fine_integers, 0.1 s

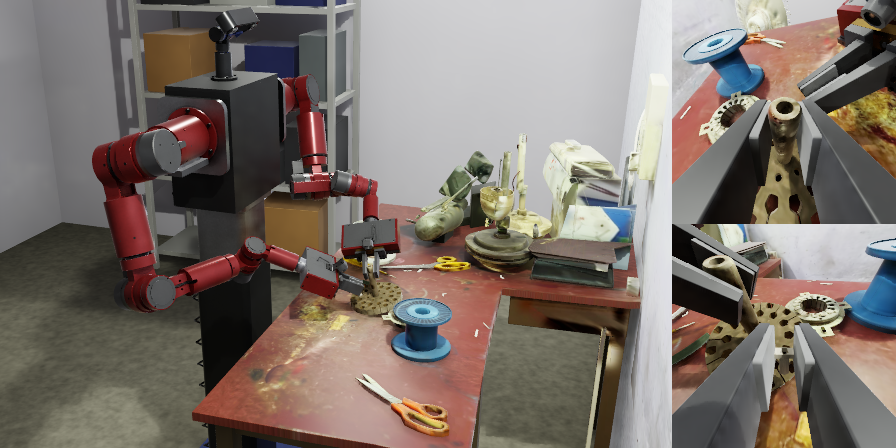R 414 -131 75, 83 39 -41, 39 -92 -8, 13. L 436 -81 99, 26 -81 -53, -96 -19 -19, 17. Camera 948 -1737 860, -32 88 -34, 94 34 0
41405,-13068,7522,-23907,-4229,-15113,1293,43561,-8135,9863,17681,-16161,11552,1686

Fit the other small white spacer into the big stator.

41550,-12222,6692,-22905,-4320,-16334,856,43559,-8133,9863,17695,-16156,11556,739
